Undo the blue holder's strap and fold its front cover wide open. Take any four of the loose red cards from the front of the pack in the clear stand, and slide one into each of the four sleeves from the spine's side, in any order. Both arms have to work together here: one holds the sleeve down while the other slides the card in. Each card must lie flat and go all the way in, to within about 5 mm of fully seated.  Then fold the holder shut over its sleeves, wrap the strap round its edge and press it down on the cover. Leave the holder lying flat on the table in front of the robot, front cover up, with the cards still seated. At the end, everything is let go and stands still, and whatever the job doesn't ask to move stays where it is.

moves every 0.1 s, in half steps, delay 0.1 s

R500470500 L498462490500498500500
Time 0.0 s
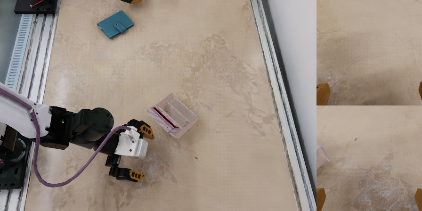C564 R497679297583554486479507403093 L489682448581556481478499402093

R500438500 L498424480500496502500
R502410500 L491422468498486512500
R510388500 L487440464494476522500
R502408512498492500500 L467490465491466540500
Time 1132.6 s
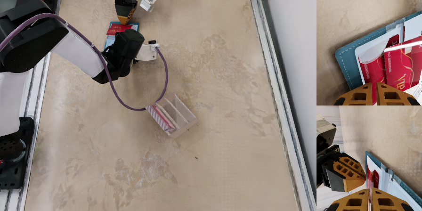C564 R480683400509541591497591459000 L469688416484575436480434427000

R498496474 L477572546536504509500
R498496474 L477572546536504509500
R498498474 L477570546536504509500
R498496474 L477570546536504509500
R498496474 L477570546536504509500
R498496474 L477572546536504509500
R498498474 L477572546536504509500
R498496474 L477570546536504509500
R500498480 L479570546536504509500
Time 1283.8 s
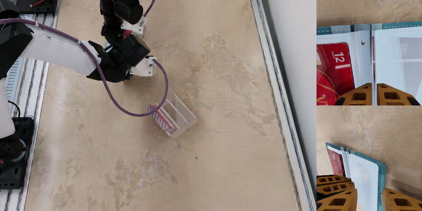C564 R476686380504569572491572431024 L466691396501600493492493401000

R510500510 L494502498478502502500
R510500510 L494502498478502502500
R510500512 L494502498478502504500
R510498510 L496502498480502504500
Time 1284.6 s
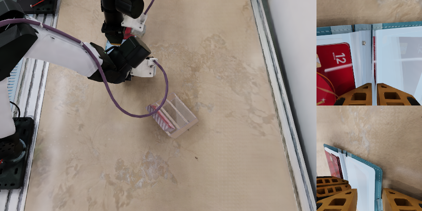C564 R477687381505569572491572431024 L466691396501599484492484402000

R506488508 L494504502494502502500
R506488508 L494504502492502502500
R506488508 L494506502492502502500
R506490508 L494506502494502502500
R506490508 L494504502494502502500
R506490508 L494504502492502502500
R506490508 L494504502492502502500
R506490508 L494506502494502502500
R506490508 L494504502494502502500
R506490508 L494504502492502502500
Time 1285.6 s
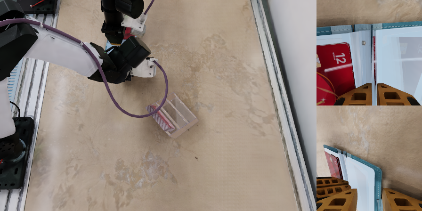C564 R477687381505569572490572431024 L466691396501599484492484402000

R506488508 L494504502492502502500
R504488506 L494504502492502502500
R504488506 L494506502494502502500
R504488506 L494504502492502502500
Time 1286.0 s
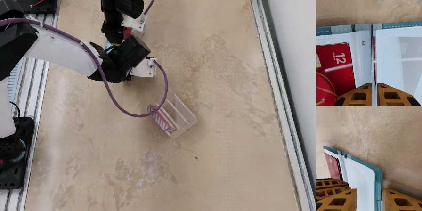C564 R477687381506570571490572431024 L466691396501599484492484402000

R504488506 L494504502492502502500
R504488506 L494504502494502502500
R504488506 L494504502494502502500
R504488506 L494506502494502502500
R504488506 L494504502492502502500
R504490506 L494504502492502502500
R504490504 L494506502494502502500
R502492502 L494506502494502502500
R504492500 L494504502492500502500
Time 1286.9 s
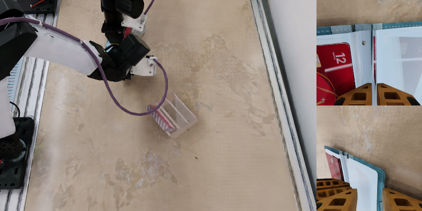C564 R477687382506570571491572431024 L466691396501599484492484402000

R504492500 L494504502492500502500
R504492500 L494506502494500502500
R504492500 L494506502494502502500
R504492500 L494504502492502502500
R504492500 L494504502492500502500
R504494500 L494504502494500502500
R502496500 L494506502494500502500
L494504502492502502500
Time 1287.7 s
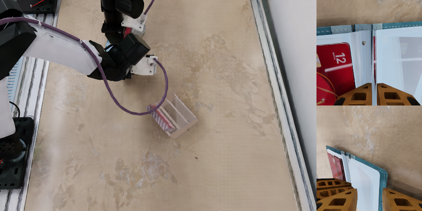C564 R477686382507569572491572431024 L466691396501599484492484402000

L494504502492502502500
L494504502494502502500
L494506502492500502500
L494506502492500502500
L494504502492500502500
L494504502494502502500
R502500502 L494506502494502502500
R502502504 L494504502492500502500
R502502506 L494504502492500502500
R502502508 L494506502494502502500
R502502510 L494504502494502502500
R500504508 L494504502492500502500
R500506508 L494504502492500502500
R498506506 L494506502492502502500
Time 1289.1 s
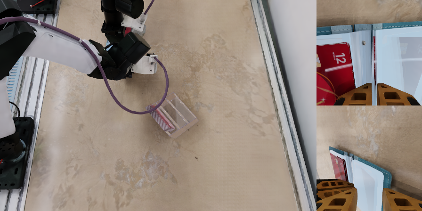C564 R478685382507569572491573432024 L466691396501599484492484402000

R498506504 L494506502494502502500
R498508504 L494504502494500502500
R500508504 L494504502492500502500
R500508504 L494504502492502502500
R498508504 L494506502494500502500
R498508504 L494504502494500502500
R498508504 L494504502492502502500
R498508504 L494504502492502502500
R498508504 L494504502494500502500
R500508502 L494504500492500502500
R500508500 L494504502492500502500
R500508500 L494504502492502502500
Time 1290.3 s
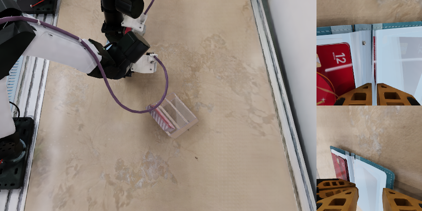C564 R478685383507568573492573432024 L466691396501599484492484402000

R500510500 L494506502494502502500
R500510500 L494504502494500502500
R500510500 L494504502492500502500
R500510498 L494504502492500502500
R500510498 L494504502494500502500
R498510498 L494504502492502502500
R498510498 L494506502494500502500
R498510498 L494506502494500502500
R498510498 L494504502492500502500
R498510498 L494504502492500502500
R498510498 L494506502494502502500
R498510498 L494504502494500502500
R498510498 L494504502492500502500
R500510498 L494504502492502502500
R500508498 L494506502494500502500
R500506498 L494506502494500502500
L494504502492500502500
L494504502492502502500
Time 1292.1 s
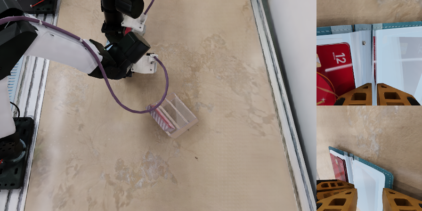C564 R478686383507569572491573432024 L466691396501599484492484402000

R500504498 L494504502492500502500
R500506498 L494506502494500502500
R500506498 L494504502494502502500
R500506498 L494506502494502502500
R496504500500498502500 L494504502492500502500
R492504504 L494504502492500502500
R490504506500496502500 L494506502494502502500
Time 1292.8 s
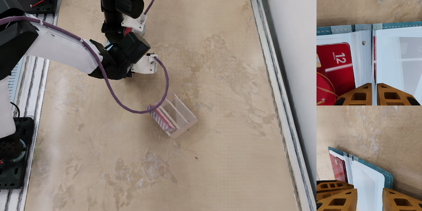C564 R478686383507569572491573432024 L466691396501599484492484402000

R488502510 L494506502494500502500
R486502510500494500500 L494504502492500502500
R482500512500494500500 L494504502492502502500
R480500516500492500500 L494506502494502502500
R476500518500492502500 L494506502494500502500
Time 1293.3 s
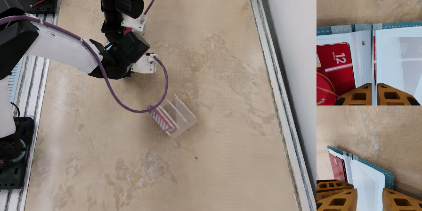C564 R477687384506569572492572432024 L466691396501599484492484402000

R476500518500492502500 L494504500492500502500
R478498518502492502500 L494504502492502502500
R478498518502490502500 L494506502494502502500
R478498518502490502500 L494504500492500502500
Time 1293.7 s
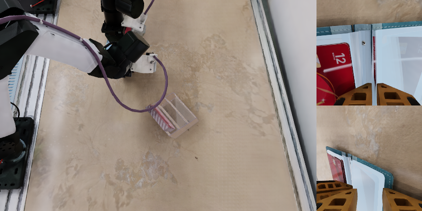C564 R477687384507569572492572431024 L466691396501599484492484402000

R476498518502490502500 L494504500492502502500
R476498518502490502500 L494504502492502502500
R476498518502490502500 L494506502492500502500
R478498518502490502500 L494504500492500502500
R480498514502492502500 L494506502494502502500
R482498512502492502500 L494504502492502502500
R484496512504494502500 L494504502492500502500
R486494512504494502500 L494504502494500502500
R486492512504494502500 L494506502494502502500
R488492514504494500500 L494504502492502502500
R488492514504492500500 L494504502492500502500
R488490514504492500500 L494504500492500502500
R488490514504494500500 L494506500492502502500
R488490514504494502500 L494506502492500502500
R488492514504494502500 L494506502492500502500
R488492514504494500500 L494504500492502502500
R488490514504494500500 L494504500492500502500
R488490514504494500500 L494504502492500502500
R488492514504494500500 L494504500492500502500
R488490514504492500500 L494506502494502502500
R488492514504492500500 L494504502492502502500
R488492514504494500500 L494504500492500502500
R488490514504494502500 L494506500494500502500
R488490514504494502500 L494504502494500502500
R488492514504494500500 L494504502492500502500
R488492514504492500500 L494506502492500502500
R488490514504494500500 L494504502492500502500
R488490514504494500500 L494504502494502502500
R488490514504494500500 L494504502492502502500
R488492514504494500500 L494504502492500502500
R488490514504492500500 L494506502492502502500
R488490514504492500500 L494506502494502502500
R488490514504494500500 L494506500494500502500
R488490514504494502500 L494506502492500502500
R488490514504494502500 L494504502492502502500
R488490514504494500500 L494506502494502502500
R488490514504494500500 L494506502492500502500
R494492508504494500500 L494504502492500502500
R498492504504496500500 L494506502494502502500
R498492504 L494506502494502502500
R502492498504498502500 L494504502492500502500
R504494494504500502500 L494504500492500502500
R508494492 L494504500492500502500
R504496492 L494506502494502502500
R502498494502500502500 L494506502494502502500
R502500494 L494504500492502502500
R502500494 L494504502492500502500
R502500494 L494504500492500502500
R502500494 L494506500492502502500
R502500494 L494504502492500502500
R502500494 L494506502494500502500
R502500494 L494504502494502502500
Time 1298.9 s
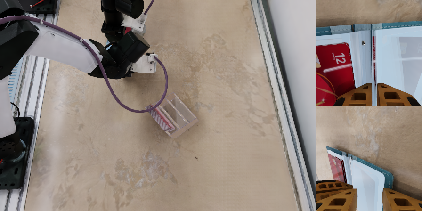C564 R478687384507569572492572431024 L466691396501599484492484402000

R500500496 L494504500492502502500
L494504502492500502500
L494504502492500502500
L494506502492500502500
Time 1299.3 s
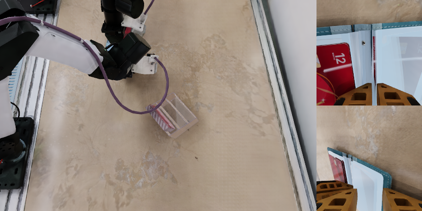C564 R478686383507569572491573432024 L466691396501599484492484402000

R498504498 L494506502494502502500
R498504498 L494506502494502502500
R498506498 L494504502492500502500
R498504498 L494506502494500502500
R496504500 L494506502494502502500
R494504502498498502500 L494504502492502502500
R490504506 L494504500492500502500
R488504508500496502500 L494504500492500502500
R486504510 L494504500492502502500
R484504510498494502500 L494504500492502502500
R486504510 L494506502494500502500
R486504510 L494504502492502502500
R488504508 L494506502494500502500
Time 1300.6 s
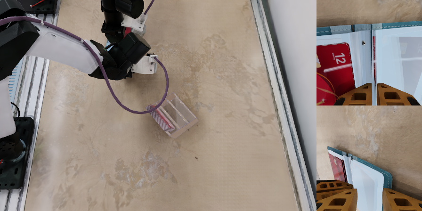C564 R478687383506569573491573432024 L466691396501599484492484402000

R488504508 L494506500492500502500
R488502508 L494504500492502502500
R488502508 L494506502494502502500
R488502508 L494504502492500502500
R488502508 L494504502492500502500
R488502508 L494506500492502502500
R490504506 L494506502494500502500
R490504504 L494506502494500502500
R492504504 L494504500492500502500
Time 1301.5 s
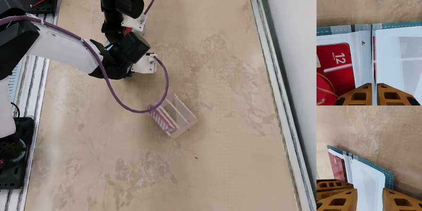C564 R477687384506569573492573432024 L466691396501599484492484402000

R492504504 L494504500492502502500
R492504504 L494506502494500502500
R492504504 L494506502492500502500
R492504504 L494504500492500502500
R492504504 L494504500492500502500
R492504504 L494504500492502502500
R492504504 L494504502492500502500
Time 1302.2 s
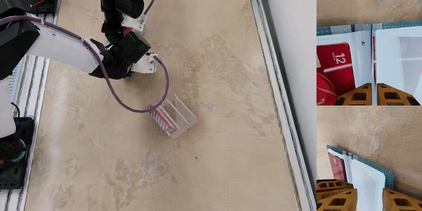C564 R477687384505569572492572432024 L466691396501599484492484402000

R492502504 L494506500492500502500
R492502504 L494506500494502502500
R492502504 L494504500492502502500
R494498504 L494504502492500502500
R494496506502498500500 L494504500492500502500
R496494506 L494506500492502502500
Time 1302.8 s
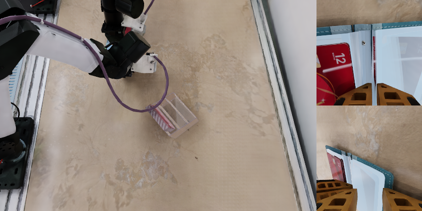C564 R477687384506569572492572431024 L466691396501599484492484402000

R496492508 L494506502494502502500
R498490508504498498500 L494506502494500502500
R498486508 L494504500492500502500
R500484510 L494504500492500502500
R500482510506498496500 L494506500492500502500
R502480512506498496500 L494504500492502502500
R502478512506498496500 L494504500492500502500
R502478512506498496500 L494506502494500502500
R502478512506498496500 L494506502492500502500
R502478512506498496500 L494504500492502502500
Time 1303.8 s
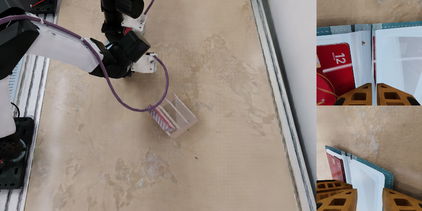C564 R477687384505570571492572431024 L466691396501599484492484402000

R502478512508498496500 L494504500492500502500
R502478512508498496500 L494504500492500502500
R502478512508498496500 L494506502492502502500
R502478512508498496500 L494506502494500502500
R502478512508498496500 L494506500494500502500
R504476512508498494500 L494504500492502502500
R504474512508498494500 L494504502492500502500
R504472514508498494500 L494504500492500502500
R506470514508498494500 L494506502494500502500
R506468514508498492500 L494506502494502502500
R506466514510498492500 L494504502492500502500
R506464514510498492500 L494504500492502502500
R508462516510498492500 L494506500494502502500
R508462516510498492500 L494506500494502502500
R508462516510498492500 L494504502492500502500
R508462514510498492500 L494504502492500502500
R508462514510498492500 L494506500492502502500
R508464514510498492500 L494504500492502502500
R508462516510498492500 L494506500492502502500
R508462516510498492500 L494504500492500502500
R508462514510498492500 L494504500492500502500
R508462514510498490500 L494504500492502502500
R508460516510498490500 L494506500492502502500
R508458516512498490500 L494506500492500502500
R508456516512498490500 L494504500492500502500
R508454516512498490500 L494504500492500502500
R508454516512498488500 L494504500492502502500
R510454516512498488500 L494506500492502502500
R508454516512498488500 L494506500494502502500
R508454516512498488500 L494504500492502502500
R508454516512498488500 L494504500492500502500
R510454516512498488500 L494504500492500502500
R508454516512498488500 L494506500492502502500
R508454516512498488500 L494506500492502502500
R508454516512498488500 L494504500492500502500
R508454516512498490500 L494504498488502502500
R510454516512498488500 L494502494482502502500
R508454516512498488500 L494502494480502502500
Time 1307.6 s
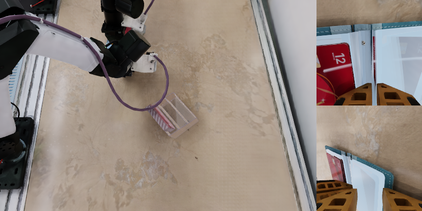C564 R477687384505570571492571430024 L466691396501599484492484402000

R508454516512498488500 L496502494478502502500
R510454516512498490500 L496502492478504502500
R510454514512498490500 L496502492476504502500
R510454514512498490500 L496502490476504502500
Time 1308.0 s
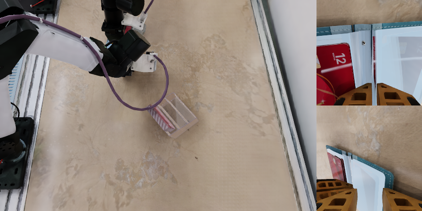C564 R477687384505570571492571430024 L466691396500598479493480402000

R510456514512498490500 L496502490476504502500
R510456514512498490500 L496502490478504500500
R510456514512498490500 L496502490476504500500
R510456514512498490500 L496502490480502500500
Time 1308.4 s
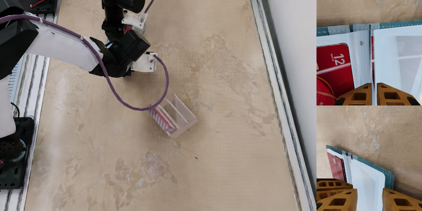C564 R477687384505570571492571430024 L466691396500597474493474404000

R510454514512498490500 L496502490482502500500
R510456514512498490500 L496504494488502500500
R510456514512498490500 L496506496490502502500
R510456514512498490500 L496506496490502502500
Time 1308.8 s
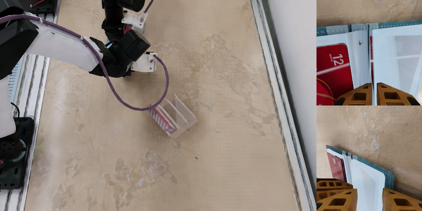C564 R477687384505570571492571430024 L465691396500596472493472404000

R510456514512498490500 L496506496490502502500
R510456514512498490500 L496504496490502502500
R510456514512498490500 L496504496490502502500
R510456514512498490500 L496504496490502502500
R510456514512498490500 L496506496490502502500
R510456514512498490500 L496506496490502502500
R510456514512498490500 L496504496490502502500
R510454514512498490500 L496506496490502502500
R510450514512498488500 L496506496490502502500
R510450514512498488500 L496506496490502502500
R510452514512498488500 L496506496490502502500
R512454514512500488500 L496506496490502502500
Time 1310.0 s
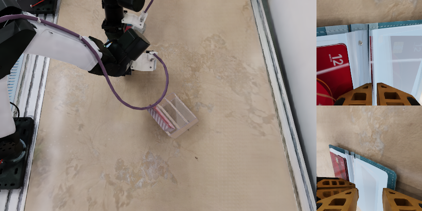C564 R477685384506570571493572431024 L465691396500596472493472404000

R512452514512500488500 L496504496490502502500
R512454512512500488500 L496504496490502502500
R512456512512500490500 L496506496490502502500
R512456512512500490500 L496506496492502502500
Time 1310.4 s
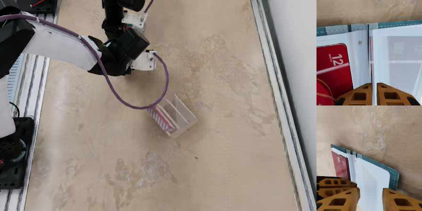C564 R477685385506569572493572431024 L465691396499596472493472404000

R512456512512500490500 L496506496492502500500
R512456512512500490500 L496506496492502500500
R512456512512500490500 L496504494490502502500
R512456512512500490500 L494504494490502502500
R512460512512500490500 L494506494490502502500
R514478502506502492500 L496506494490502502500
R518502490498506498500 L496506494490502502500
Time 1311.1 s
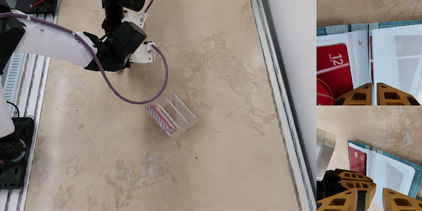C564 R476678388506564576499577436024 L465691396499596471493472404000

R516516484494508502500 L496506494490502502500
R516516484494508502500 L496504496492502500500
R514518482494508504500 L496504496492502500500
R514518482494508504500 L496504496492502500500
R514518482494508502500 L496504496492502500500
R514518482494508502500 L496506496492502500500
R516518482494508502500 L496504496492502500500
R514518482494508502500 L496504496492502500500
R516518482494508502500 L496504496492502500500
R516518482494508502500 L496504496492502500500
R516518482494510502500 L496504496492502500500
R516518482494508502500 L496504496492502500500
R516518482494508502500 L496504496492502500500
R514518482494508502500 L496504496492502500500
R516518482494510502500 L496504496492502500500
R519518472490514506500 L496504496492502500500
R521516462486518510500 L496504496492502500500
R521516454484520512500 L496504496492502500500
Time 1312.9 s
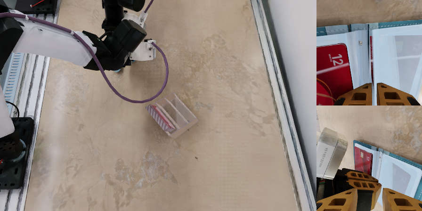C564 R476677389506563577500578437024 L465691396499596471493471404000

R521518448480522514500 L496504496492502500500
R519526444476520514495 L496504496492502500500
R521536438470520513495 L496504496492502500500
R519552438462518511495 L496504496492502500500
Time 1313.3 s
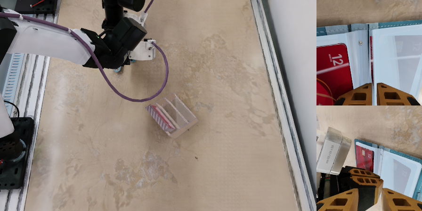C564 R476675387505565576496576435021 L465691396499596471493471404000

R515564438456516511500 L496504496492502500500
R515568436452514509495 L496504496492502500500
R513576434448512509500 L496504496492502500500
R511582436450510509500 L496504496492502500500
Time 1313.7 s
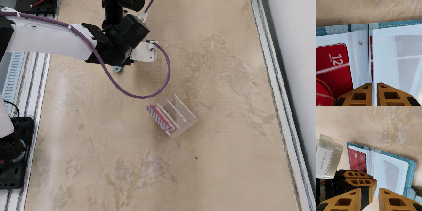C564 R478675385507572570493570429015 L465691396499596471493471404000

R507588440452510511500 L496504496492502500500
R501590444456510513500 L496504496492502500500
R499586450460510513500 L496504496492502500500
R501580454464510511500 L496504496492502500500
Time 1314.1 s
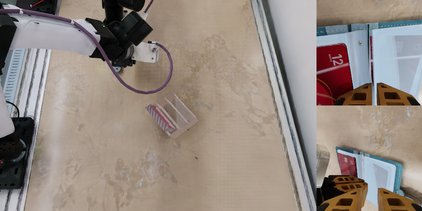C564 R479678383506578562491563422014 L465691396499596471493471404000

R503578456466510509500 L496504496492502500500
R503578456466510509500 L496504496492502500500
R503578456466510511500 L496504496492502500500
R505572456468510511500 L496504496492502500500
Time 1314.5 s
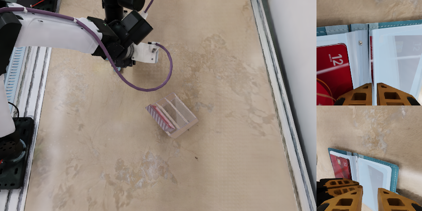C564 R479680384506581559491559420014 L465691396499596471493471404000

R503566454470510509500 L496504496492502500500
R503562454474510508500 L496504496492502500500
R503558456478508508500 L496504496492502500500
R501558456478508508500 L496504496492502500500
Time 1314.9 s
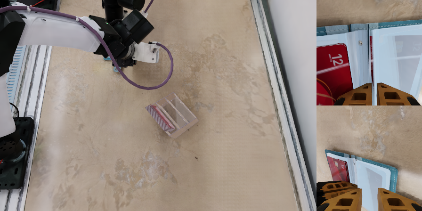C564 R479681384506582557491558419014 L465691396499596471493471404000

R501558456478508508500 L496504496492502500500
R503558454476508508500 L496504496492502500500
R503558454476508508500 L496504496492502500500
R503558454476508508500 L496504496492502500500
R503558454476508508500 L496504496492502500500
R503558454476508508500 L496504496492502500500
R503558454476508508500 L496504496492502500500
R501554458478508508500 L496504496492502500500
R501540466482506504500 L496504496492502500500
R502522476490504502500 L496504496492502500500
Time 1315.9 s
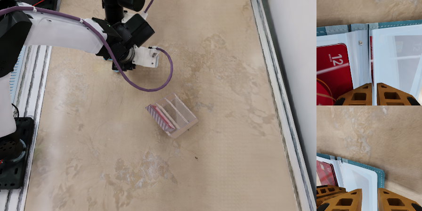C564 R478686381504585552488552416014 L465691396499596471493471404000

R504514480494504500500 L496504496492502500500
R502512482494504502500 L496504496492502500500
R502514482494504502500 L496504496492502500500
R502512484494504502500 L496504496492502500500
R502512484494504502500 L496504496492502500500
R502512484494502502500 L496504496492502500500
R502512484 L496504496492502500500
R502512484 L496504496492502500500
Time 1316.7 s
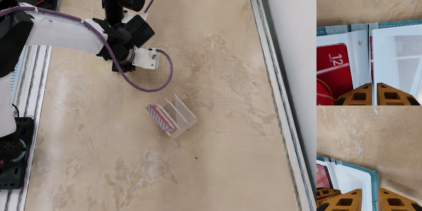C564 R478687381504586550488551415014 L465691396499596471493471404000

R504512486 L496504496492502500500
R504512486 L496504496492502500500
R504512486 L496504496492502500500
R504512486 L496504496492502500500
R504512486 L496504496492502500500
R502510486 L496504496492502500500
R502506490 L496504496492502500500
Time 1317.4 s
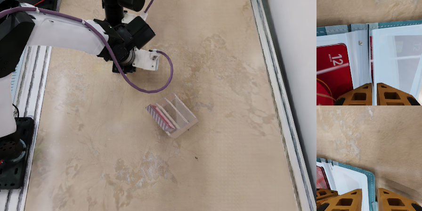C564 R479688380504587549487550414014 L465691396499596471493471404000

R500502496 L496504496492502500500
R498502498 L496504496492502500500
L496504496492502500500
L496504496492502500500
L496504496492502500500
L496504496492502500500
L496504496492502500500
L496504496492502500500
L496504496492502500500
L496504496492502500500
L496504496492502500500
L496504496492502500500
L496504496492502500500
L496504496492502500500
L496504496492502500500
L496504496492502500500
L496504496492502500500
L496504496492502500500
L496504496492502500500
L496504496492502500500
L496504496492502500500
L496504496492502500500
L496504496492502500500
L496504496492502500500
L496504496492502500500
L496504496492502500500
L496504496492502500500
L496504496492502500500
L496504496492502500500
L496504496492502500500
L496504496492502500500
L496504496492502500500
L496504496492502500500
L496504496492502500500
L496504496492502500500
L496504496492502500500
L496504496492502500500
L496504496492502500500
L496504496492502500500
L496504496492502500500
L496504496492502500500
L496504496492502500500
L496504496492502500500
L496504496492502500500
L496504496492502500500
L496504496492502500500
L496504496492502500500
L496504496492502500500
L496504496492502500500
L496504496492502500500
L496504496492502500500
L496504496492502500500
L496504496492502500500
L496504496492502500500
L496504496492502500500
L496504496492502500500
L496504496492502500500
L496504496492502500500
L496504496492502500500
L496504496492502500500
L496504496492502500500
L496504496492502500500
L496504496492502500500
L496504496492502502500
L496504496492502500500
L496504496492502500500
L496504496492502500500
L496504496492502500500
L496504496492502500500
R498494504504498498500 L496504496492502500500
R496486508508494496500 L496504496492502500500
R496482510510492494500 L496504496492502500500
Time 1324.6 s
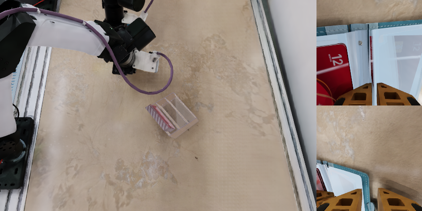C564 R478689378503588548487548413014 L465691396499596471493471404000

R500474514512492492500 L496504496492502500500
R504468520514494492500 L496504496492502500500
R504466524514496492500 L496504496492502500500
R506468526512496492500 L496504496492502500500
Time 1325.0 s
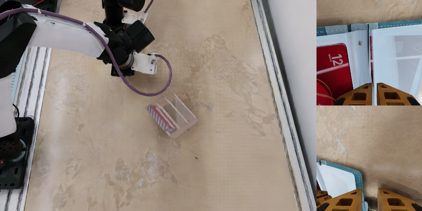C564 R477690378503588547487547413014 L465691396499596471493471404000

R508472526510498492500 L496504496492502500500
R509472528510498490500 L496504496492502500500
R511474530510500490500 L496504496492502500500
R511474530510500490500 L496504496492502500500
R514474526508500492500 L496504496492502500500
R510474520508500494500 L496504496492502500500
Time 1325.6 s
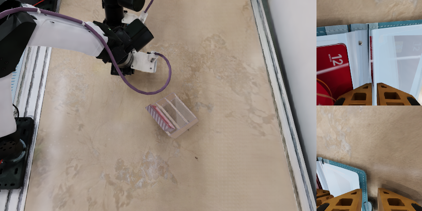C564 R477690379503588548489548413014 L465691396499596471493471404000

R504474518508498496500 L496504496492502500500
R504474518508498496500 L496504496492502500500
R506476516508500496500 L496504496492502500500
R506476516508500496500 L496504496492502500500
R506474516508500496500 L496504496492502500500
R506476516508500494500 L496504496492502500500
R506476516508500494500 L496504496492502500500
R506476516508500496500 L496504496492502500500
R506476516508500496500 L496504496492502500500
R506474516508500496500 L496504496492502500500
R506476516508500494500 L496504496492502500500
R506476516508500494500 L496504496492502500500
R506476516508500496500 L496504496492502500500
R506476516508500496500 L496504496492502500500
R506476516508500494500 L496504496492502500500
R506476516508500496500 L496504496492502500500
R506474516508500494500 L496504496492502500500
R506476516508500494500 L496504496492502500500
R506476516508500496500 L496504496492502500500
R506476516508500496500 L496504496492502502500
R506476516508498494500 L496504496492502500500
R506476516508500494500 L496504496492502500500
R506476516508500496500 L496504496492502500500
R506476516508500496500 L496504496492502500500
R506476516508500496500 L496504496492502500500
R506476516508500494500 L496504496492502500500
R506476516508500494500 L496504496492502500500
R506476516508500496500 L496504496492502500500
R506476516508500496500 L496504496492502500500
R506476516508500494500 L496504496492502500500
R506476516508500494500 L496504496492502500500
R506476516508500496500 L496504496492502500500
R506476516508500496500 L496504496492502500500
R506476516508498494500 L496504496492502500500
R506476516508500494500 L496504496492502500500
R506476516508500496500 L496504496492502500500
R506476516508500496500 L496504496492502500500
R506476516508500494500 L496504496492502500500
R506474516508500494500 L496504496492502500500
R506476516508500496500 L496504496492502500500
R506476516508500496500 L496504496492502500500
R506476516508500496500 L496504496492502500500
R506476516508498494500 L496504496492502500500
R506476516508500494500 L496504496492502500500
R506476516508500496500 L496504496492502500500
R506476516508500496500 L496504496492502500500
R506476516508500496500 L496504496492502500500
R506476516508500496500 L496504496492502500500
R506476516508500494500 L496504496492502500500
R506476516508498494500 L496504496492502500500
R506476516508498494500 L496504496492502500500
R506478514508498496500 L496504496492502500500
